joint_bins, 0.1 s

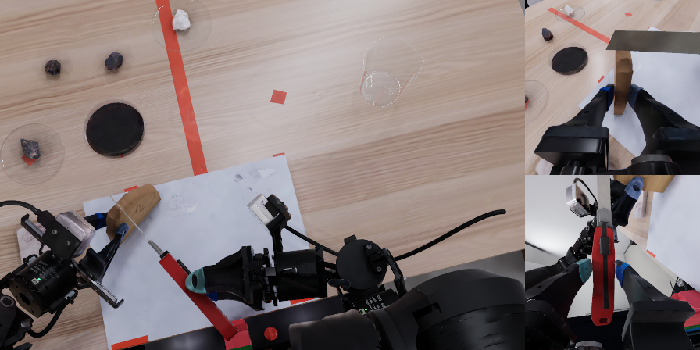R joints -19 6 -5 77 87 29 -74, 129 33 129, 15 98 -10, -8 -9 -99, 30. L joints 2 -41 38 66 -12 -27 -23, 242 118 59, 51 -71 -48, -81 -59 0, 16. Camera 43 -29 912, 24 -6 -97, -24 -97 0

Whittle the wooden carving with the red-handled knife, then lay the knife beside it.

140 124 126 112 126 135 130 0 128 128 128 128 128 128 128 0
